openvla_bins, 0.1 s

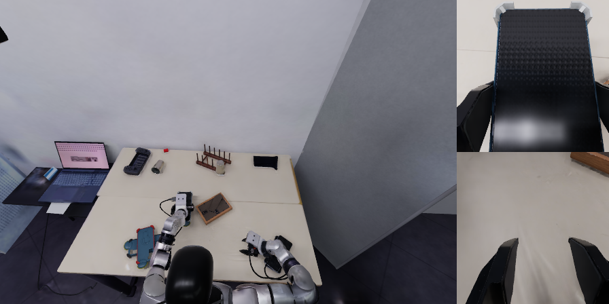R 66 434 915, -79 22 57, 31 -66 69, 44. L -239 287 1070, -8 -13 99, 100 0 8, 79. Camera 1036, 2 -70 -71

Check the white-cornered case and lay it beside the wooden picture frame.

128 128 128 128 128 128 137 125 131 132 122 126 124 199
